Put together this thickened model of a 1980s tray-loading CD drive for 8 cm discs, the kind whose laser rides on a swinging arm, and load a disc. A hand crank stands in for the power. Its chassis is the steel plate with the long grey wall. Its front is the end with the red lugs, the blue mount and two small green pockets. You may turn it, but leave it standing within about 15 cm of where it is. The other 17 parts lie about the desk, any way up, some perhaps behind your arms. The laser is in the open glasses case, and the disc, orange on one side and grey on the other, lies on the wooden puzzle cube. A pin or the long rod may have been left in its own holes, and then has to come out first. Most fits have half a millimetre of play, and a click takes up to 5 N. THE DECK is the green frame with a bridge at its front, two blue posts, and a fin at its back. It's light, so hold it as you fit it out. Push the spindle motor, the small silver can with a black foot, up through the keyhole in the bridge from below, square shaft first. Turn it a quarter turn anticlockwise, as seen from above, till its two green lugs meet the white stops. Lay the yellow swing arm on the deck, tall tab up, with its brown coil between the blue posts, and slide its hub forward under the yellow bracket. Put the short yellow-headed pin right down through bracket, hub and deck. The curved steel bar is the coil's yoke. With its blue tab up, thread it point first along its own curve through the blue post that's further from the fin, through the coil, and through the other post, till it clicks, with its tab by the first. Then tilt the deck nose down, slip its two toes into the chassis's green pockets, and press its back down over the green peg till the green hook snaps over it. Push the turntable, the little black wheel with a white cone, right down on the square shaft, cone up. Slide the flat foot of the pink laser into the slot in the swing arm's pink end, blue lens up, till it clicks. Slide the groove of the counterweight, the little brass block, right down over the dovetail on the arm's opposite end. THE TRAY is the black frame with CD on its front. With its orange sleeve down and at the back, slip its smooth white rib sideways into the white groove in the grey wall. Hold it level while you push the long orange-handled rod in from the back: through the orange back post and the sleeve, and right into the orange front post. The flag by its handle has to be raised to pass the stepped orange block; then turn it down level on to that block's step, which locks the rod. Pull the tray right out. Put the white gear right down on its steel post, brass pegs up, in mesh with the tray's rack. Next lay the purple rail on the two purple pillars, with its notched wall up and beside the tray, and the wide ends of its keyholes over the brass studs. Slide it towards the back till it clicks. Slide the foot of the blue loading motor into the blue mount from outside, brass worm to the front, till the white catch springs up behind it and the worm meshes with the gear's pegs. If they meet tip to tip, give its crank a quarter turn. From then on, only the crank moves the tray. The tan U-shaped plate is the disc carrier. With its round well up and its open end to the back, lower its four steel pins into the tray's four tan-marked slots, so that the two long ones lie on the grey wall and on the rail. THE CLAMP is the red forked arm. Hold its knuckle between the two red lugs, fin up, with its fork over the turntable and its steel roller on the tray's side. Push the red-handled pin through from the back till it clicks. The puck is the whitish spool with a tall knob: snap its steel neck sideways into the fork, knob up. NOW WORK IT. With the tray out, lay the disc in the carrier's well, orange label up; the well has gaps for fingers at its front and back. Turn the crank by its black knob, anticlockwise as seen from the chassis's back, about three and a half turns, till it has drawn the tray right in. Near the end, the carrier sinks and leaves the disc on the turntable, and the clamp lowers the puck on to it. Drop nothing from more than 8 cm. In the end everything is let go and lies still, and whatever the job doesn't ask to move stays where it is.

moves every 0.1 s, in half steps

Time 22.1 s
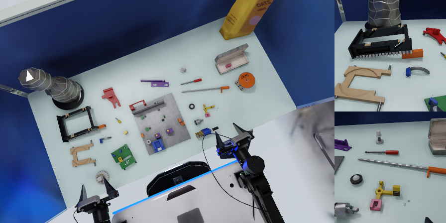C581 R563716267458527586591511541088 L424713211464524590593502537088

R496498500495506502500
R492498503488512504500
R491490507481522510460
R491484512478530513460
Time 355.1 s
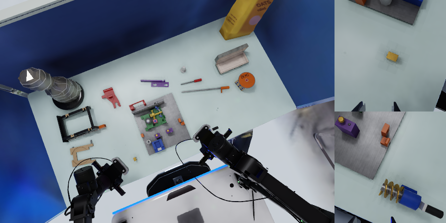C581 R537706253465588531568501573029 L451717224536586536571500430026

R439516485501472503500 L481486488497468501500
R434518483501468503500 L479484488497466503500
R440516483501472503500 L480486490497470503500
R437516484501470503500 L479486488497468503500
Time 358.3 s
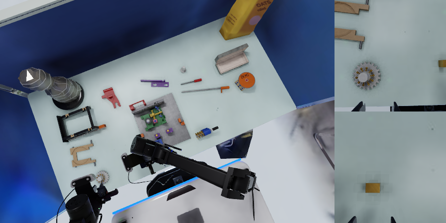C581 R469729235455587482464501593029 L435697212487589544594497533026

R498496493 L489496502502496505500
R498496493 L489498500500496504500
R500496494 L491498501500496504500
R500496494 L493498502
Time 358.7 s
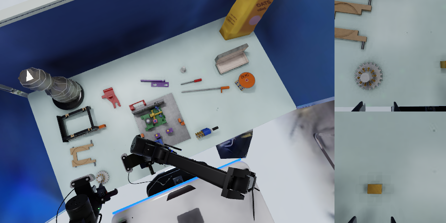C581 R469728235455587481464501593029 L435696211485589544594499534026

R500498496 L495498502
L497498503
hold
hold
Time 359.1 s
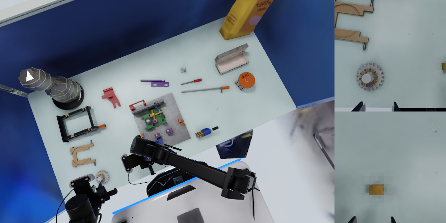C581 R469728234455587480463502593029 L434696212485589544594499535026

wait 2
R494508498
R489520496
R483532493502500501500
R481534493
R486528497
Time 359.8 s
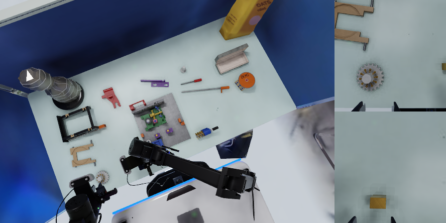C581 R466733232454587480462502592029 L434696212485588544594499535026

R489526500
R490524503
R491524501
R493520502
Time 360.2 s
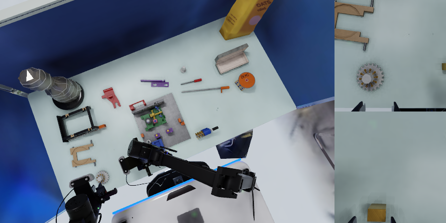C581 R464736232454587480462502592029 L434696212485588544594499535026

R493518502
R492518503
R490518503
R494512504
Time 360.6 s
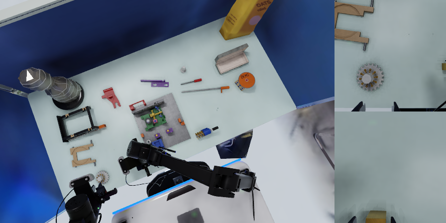C581 R463739231455587480462502592029 L434696212485588544594499535026

R496506505
R498504506503502499471
R498504506503502499471
R499504504503502499484
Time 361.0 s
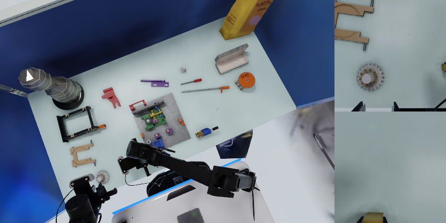C581 R463739231454587480462501593016 L434696212485588544594499535026

R501504503503502499485
R501504503503500499485
R501504503
R501504503
R501504503
R502504501
R502504501
R502502501
hold
R502504501
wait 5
R502486501
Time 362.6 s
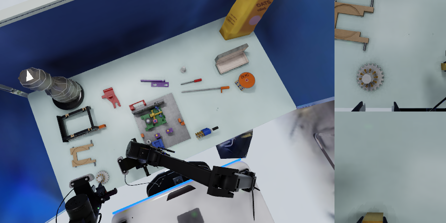C581 R463739232454587481462500593016 L434696212485588544594499535026

R502472501
R503450503500504500490
R497428503498506506490
R495422517498516510490
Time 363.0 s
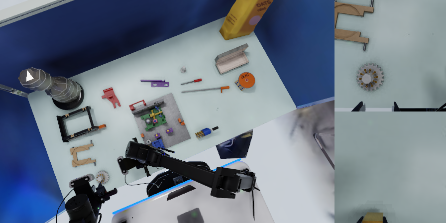C581 R464734233457589484465500594016 L434696212485588544594499535026

R498428532498526510490
R506444545497538507490
R509452549497544507490
R509454549496546509490
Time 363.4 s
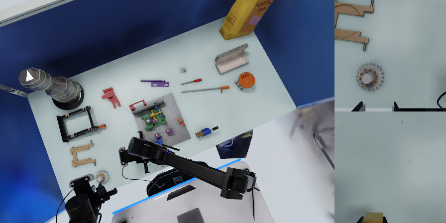C581 R467727241454589495487499599016 L434696212485588544594499535026

R506452550498546510490
R506450552498546510490
R506450552498544510490
R507452552498544510490
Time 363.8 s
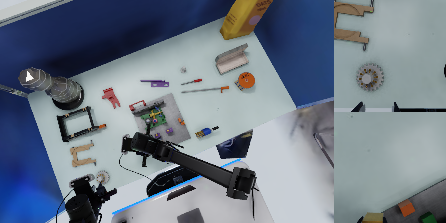C581 R470723251454589508515499599016 L434696212485588544594499535026

R507450552498546510490
R507452554498546510490
R509456553500546511490
R509466553500546511490
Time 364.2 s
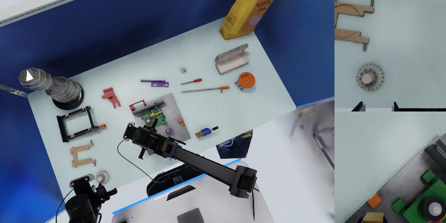C581 R473720261458588521542498591016 L434696212485588544594499535026

R509474553500546511490
R509478555500546511490
R510486556501548509490
R510490556499548508490
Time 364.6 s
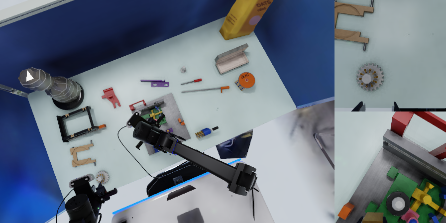C581 R477719270465588533566498575016 L434696212485588544594499535026

R509490555499546508490
R510490556501546509490
R513490554501546509490
R513490554501546509490
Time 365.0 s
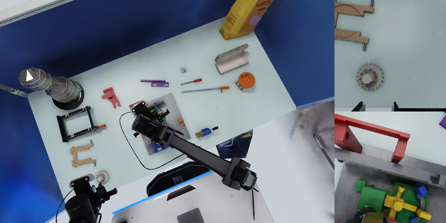C581 R480721280475587542584498554016 L434696212485588544594499535026

R510490551501544509490
R506488534502530507490
R504494523502522507490
R500496522503518508490
